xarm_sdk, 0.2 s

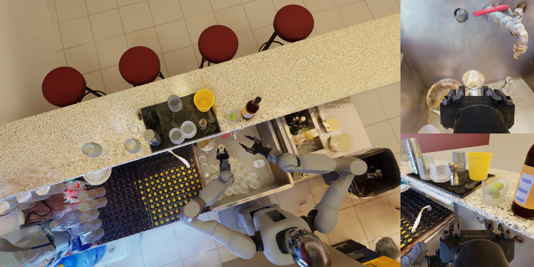R 557 32 649, 70 54 -47, 61 -79 -1, 55. L 578 131 322, 74 -18 -65, -23 -97 0, 35. Camera 449 338 1949, 17 -5 -98, -29 -96 0
right.set_servo_cartesian([557.2, 32.4, 648.7, -178.5, -62.0, 36.3])
right.set_gripper_position(455)
left.set_servo_cartesian([577.9, 131.3, 322.5, 179.9, -49.8, -13.4])
left.set_gripper_position(296)

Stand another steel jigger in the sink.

right.set_servo_cartesian([560.6, 43.3, 662.7, -178.6, -62.4, 37.3])
right.set_gripper_position(457)
left.set_servo_cartesian([583.4, 127.4, 308.6, 180.5, -49.7, -14.3])
left.set_gripper_position(0)
